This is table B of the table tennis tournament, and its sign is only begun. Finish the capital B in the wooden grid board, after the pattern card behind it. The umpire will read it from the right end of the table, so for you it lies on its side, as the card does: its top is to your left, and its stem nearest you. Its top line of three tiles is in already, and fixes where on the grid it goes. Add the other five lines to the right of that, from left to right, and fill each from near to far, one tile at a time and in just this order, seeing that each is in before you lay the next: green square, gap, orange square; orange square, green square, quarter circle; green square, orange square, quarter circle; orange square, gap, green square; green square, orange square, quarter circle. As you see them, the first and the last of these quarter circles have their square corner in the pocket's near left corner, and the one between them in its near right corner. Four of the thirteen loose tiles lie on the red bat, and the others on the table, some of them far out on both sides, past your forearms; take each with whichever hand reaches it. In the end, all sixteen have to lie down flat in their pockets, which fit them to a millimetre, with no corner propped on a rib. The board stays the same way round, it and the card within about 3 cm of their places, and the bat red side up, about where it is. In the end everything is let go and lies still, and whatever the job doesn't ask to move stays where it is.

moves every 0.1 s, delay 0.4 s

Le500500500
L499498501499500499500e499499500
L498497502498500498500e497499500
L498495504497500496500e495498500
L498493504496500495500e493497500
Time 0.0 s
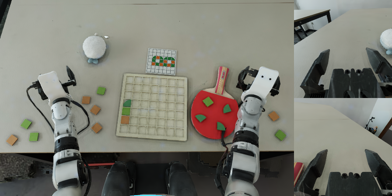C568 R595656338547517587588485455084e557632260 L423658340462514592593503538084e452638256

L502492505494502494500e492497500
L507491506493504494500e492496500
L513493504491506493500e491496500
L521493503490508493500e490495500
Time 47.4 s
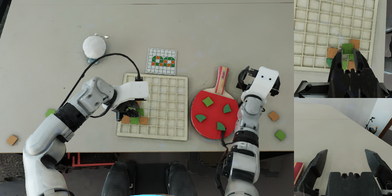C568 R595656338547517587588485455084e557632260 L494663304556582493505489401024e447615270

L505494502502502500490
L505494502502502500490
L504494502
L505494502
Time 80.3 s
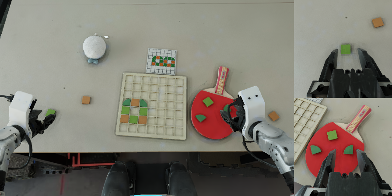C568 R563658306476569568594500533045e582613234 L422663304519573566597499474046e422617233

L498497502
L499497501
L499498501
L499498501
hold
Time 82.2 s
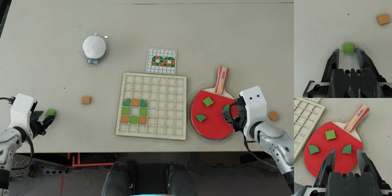C568 R564658306476569569595500533045e582613234 L421668304518571568596500473039e423619233

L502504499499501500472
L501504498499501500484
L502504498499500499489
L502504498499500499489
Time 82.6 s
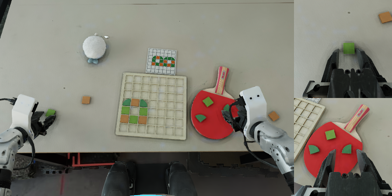C568 R564658306476569569595500533045e582613234 L421669304518571568596501473034e423620234

L502504498498500499489
L509497497498503499490
L516489497497507499490
L536484495496516499490
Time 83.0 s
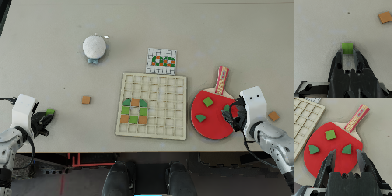C568 R564658306476569569595500533045e582613234 L421669305519571568596501473024e423620234

L552482494496523498490
L569487492494530498490
L575491490493532499490
L576497487492534501490
L574502485492534503490
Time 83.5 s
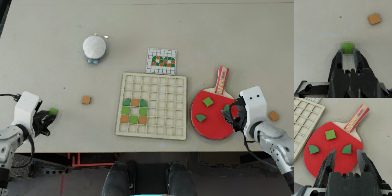C568 R564658306476569569595500533045e582613234 L427665304525573563592501462024e423617235

L574506484492535504490
L573508484492535505490
L571510484492534506490
L570511484492534506490
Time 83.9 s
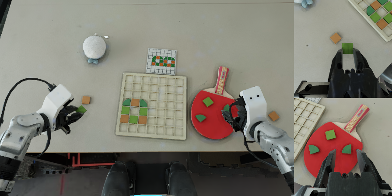C568 R564658306476569569595500533045e582613234 L452659303548575546571497430024e424616241

L565513485493532507490
L560514487495530507490
L546513490496524506490
L536512493497519505490
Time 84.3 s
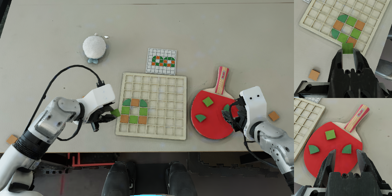C568 R564658306476569569595500533045e582613234 L478658300559579518536495407024e431618255

L521508497499512504490
L514505498500508503490
L505502499500504502490
L505500499
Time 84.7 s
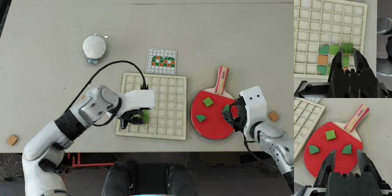C568 R564658306476569569595500533045e582613234 L498662297557582494503490401024e445618268

L504499500
L504498500
L505498499
L504498499
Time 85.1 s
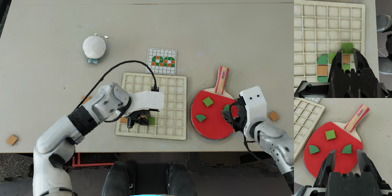C568 R564658306476569569595500533045e582613234 L502664297553584488496488401024e450618271

L504498499
L505498499
L504498499
L504498499
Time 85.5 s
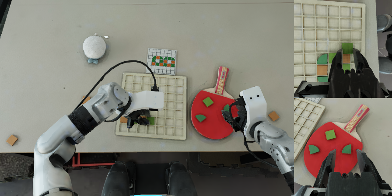C568 R564658306476569569595500533045e582613234 L502664297553584488496488401024e450618271

L504498499
L504498499
L504498499
L504498499
L503499500
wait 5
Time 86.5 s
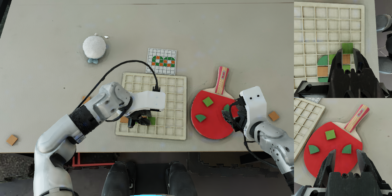C568 R564658306476569569595500533045e582613234 L502663297553584488494489401024e450618271

hold
L499501501
L498502503
L498503502
L499505501
L500507500
L500510499
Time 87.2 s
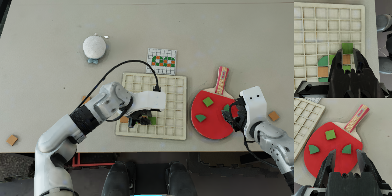C568 R564658306476569569595500533045e582613234 L502663297553584488494489401024e451618271

L499507499
L499503499
hold
L499501499
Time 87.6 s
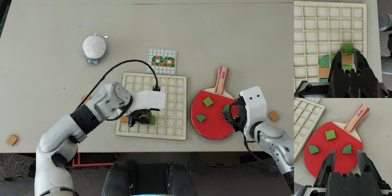C568 R564658306476569569595500533045e582613234 L502665298553584488494490401024e451618271

L499501499
L499501499
L499501499
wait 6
L502500501
L504501502
L505501503
L504500503
L503500502
L502500501
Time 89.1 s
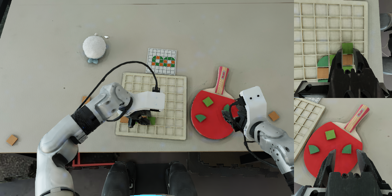C568 R564658306476569569595500533045e582613234 L502666298553584488494489401024e452619271

L502500501501501500514
L502500501501501500510
L502499501501501500506
L501499501
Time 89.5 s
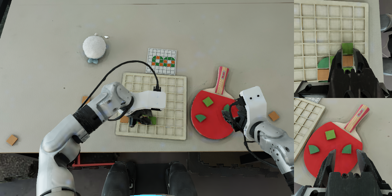C568 R564658306476569569595500533045e582613234 L503666298553584487495488401024e453619271

L501499501
L501499501
L501499501
L501499501
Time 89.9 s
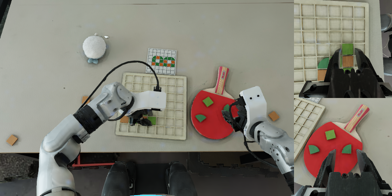C568 R564658306476569569595500533045e582613234 L503666298553584487494488401033e453619271

L501499501
L501499501
L501499501
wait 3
L494494503501494499500
L488489505501489498500
L477485508501478496514
L470486509501471494514
L462488512502464494508
L460488514503462494500
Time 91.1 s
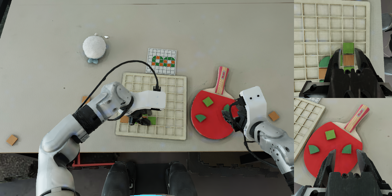C568 R564658306476569569595500533045e582613234 L502666299553584490497491400033e451619270

L458489515504461494500
L456490517505460495500
L455491517506460496500
L453492518506460496500
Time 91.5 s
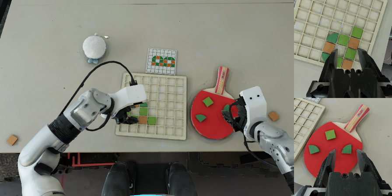C568 R564658306476569569595500533045e582613234 L490663302555583512532493405046e440621264

L450493518507460498500
L450495517507460498500
L451497515506461499500
L452499513506463500500
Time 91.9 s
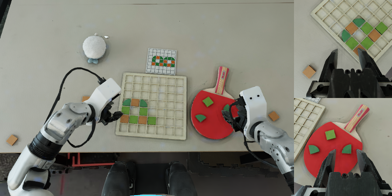C568 R564658306476569569595500533045e582613234 L475662307545579541572496430046e435626254

L461500510504470501500
L468502506503476501500
L479504502501485501500
L486505499500491501500
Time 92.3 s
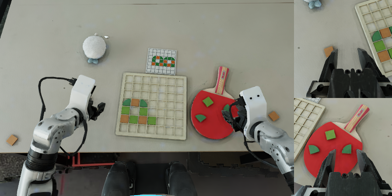C568 R564658306476569569595500533045e582613234 L460662313521574563596499470046e437634248

L492503499499496501500
L496503498
L498503497
L499503497
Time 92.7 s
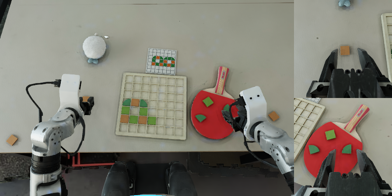C568 R564658306476569569595500533045e582613234 L451661316503572570600500496046e441638247

L500502497
L500502497
L499502497
L500502497
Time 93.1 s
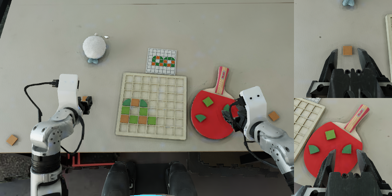C568 R564658306476569569595500533045e582613234 L449662316501572569600500499046e441638247

L500502497
L500502497
L500502497
L500502497
L500502498
L499501499
L499501499
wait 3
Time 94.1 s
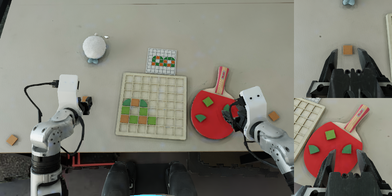C568 R564658306476569569595500533045e582613234 L449662316500572569600500499046e441638246

L500505499500501501492
L501508499500502501492
L502512500500502500495
L501514500500502500500
L501514500
L500513500
L499510501
L499508501
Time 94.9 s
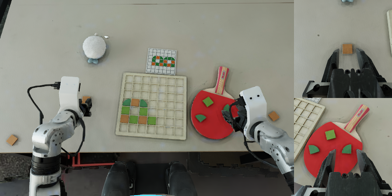C568 R564658306476569569595500533045e582613234 L450665316502572569600500497039e440638245

L499505500
L499504499
L499504499499500501473
L499504498499500501473
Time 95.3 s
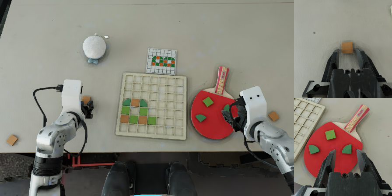C568 R564658306476569569595500533045e582613234 L450668316503572569600500496039e440638244

L500504498499500501484
L500504498499500500489
L500504498499500500489
L500504498499500500489
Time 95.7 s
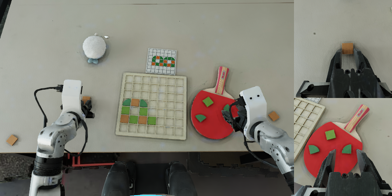C568 R564658306476569569595500533045e582613234 L450669316502571570600500496026e440639244

L505496497498505500490
L511488496497509500490
L525483493496520500490
L539481492496529498490
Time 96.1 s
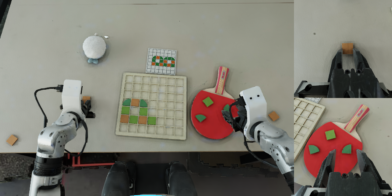C568 R564658306476569569595500533045e582613234 L450669316502571570600500496024e440638244

L546487489494536499490
L551492488493539498490
L552497486492540499490
L549500487492540501490
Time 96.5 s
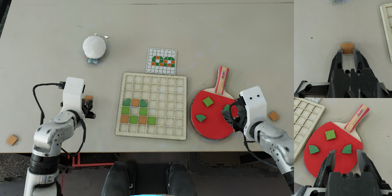C568 R564658306476569569595500533045e582613234 L454664315511573567598501482024e438635246

L546503487493539503490
L544506487493539504490
L543507487494539504490
L543507488495539505490
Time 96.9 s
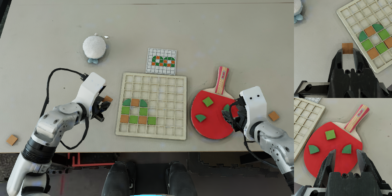C568 R564658306476569569595500533045e582613234 L471660312541576550579497439024e434626253

L539508490496537505490
L536508492497535506490
L527508495498527505490
L519506497499521504490
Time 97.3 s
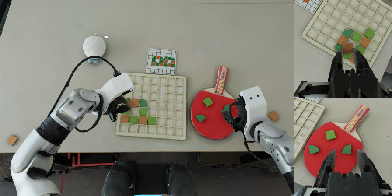C568 R564658306476569569595500533045e582613234 L487660308557580520542493409024e440619264

L510504500500513503490
L506501502501508502490
L502499504501503501490
L501497504
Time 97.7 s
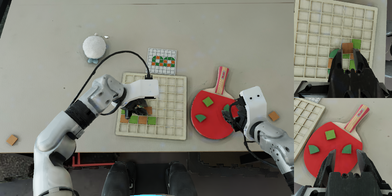C568 R564658306476569569595500533045e582613234 L500662304556583493503489401024e451616272

L501496504
L502496504
L501496504
L501496504
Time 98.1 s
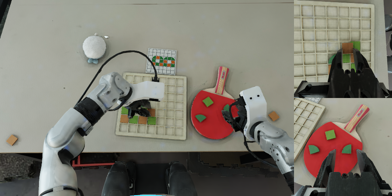C568 R564658306476569569595500533045e582613234 L502664304553584487494488401024e456616273

L501496504
L501496504
L501496504
L501496504
L501496504
L501496504
L501497503
L501498502
L501498501
L501498501
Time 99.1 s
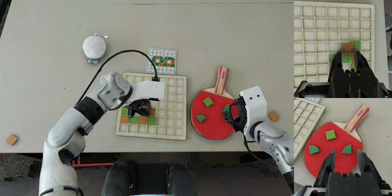C568 R564658306476569569595500533045e582613234 L502663304553584487494489401024e456616274

L502498501
L501498501
L501498501
L501498501
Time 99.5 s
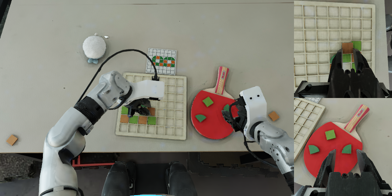C568 R564658306476569569595500533045e582613234 L502663305553584488494489401024e456616274

L501498501
L501498501
L501498501
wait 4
L501502500
L501505500
L501507500
L500509500
L499511499
L499512499
L498509499
L498505499
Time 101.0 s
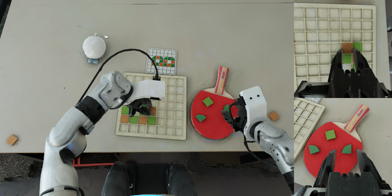C568 R564658306476569569595500533045e582613234 L503663305554584488494490401024e457616274

L498504498
L498504498
L498504498
L498504498
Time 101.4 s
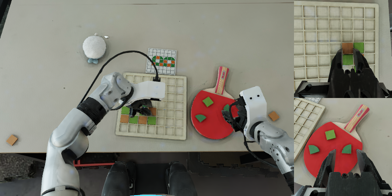C568 R564658306476569569595500533045e582613234 L503665305554583489494490401024e458617274

L498504498
L498504498
L498504498
L498504498
L498504498
L498503499
L498502499
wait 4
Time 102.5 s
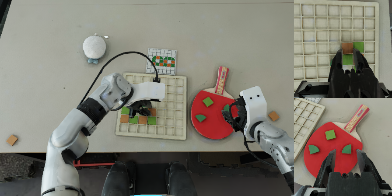C568 R564658306476569569595500533045e582613234 L503666305554584488494490401024e458617274

L502501501
L505500503
L505500503
L504499503
L502499502
L502499502
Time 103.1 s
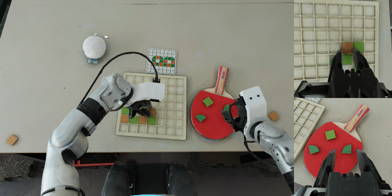C568 R564658306476569569595500533045e582613234 L503666305553584488494489401024e458617274

L502499501501501500514
L502499501501501500510
L502499501501501500506
hold
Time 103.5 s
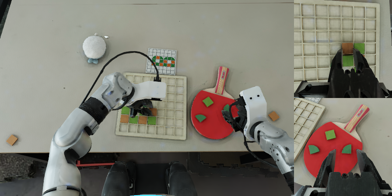C568 R564658306476569569595500533045e582613234 L504666305554583487495488401024e459617274

hold
hold
hold
hold
